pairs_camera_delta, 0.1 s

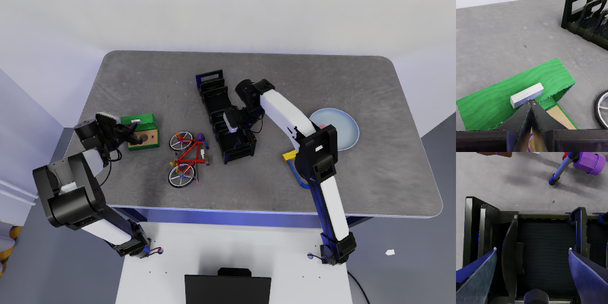R 23 -51 904, -40 55 73, -33 -83 44, 64. L -337 -96 896, 32 -51 79, 93 32 -18, 0. Camera 852, -1 -46 -89

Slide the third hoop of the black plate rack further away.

R: position x=+2 y=-2 z=+6 rotation rx=+1.0 ry=+0.4 rz=-0.2 grip=+2 | L: position x=-5 y=-25 z=+13 rotation rx=-2.3 ry=-0.9 rz=+0.6
